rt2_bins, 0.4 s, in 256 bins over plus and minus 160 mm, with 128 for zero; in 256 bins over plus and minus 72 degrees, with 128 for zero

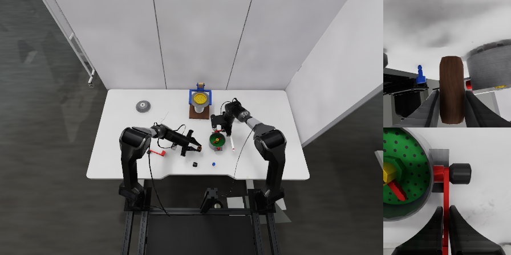R 363 -129 69, -1 7 -100, 100 10 -1, 5. L 247 14 72, -16 -83 -53, 94 -29 17, 24. Camera -151 46 1043, 47 0 -88, 2 -100 1

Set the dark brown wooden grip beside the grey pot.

0 128 128 128 128 128 128 255 125 126 111 129 134 131 201
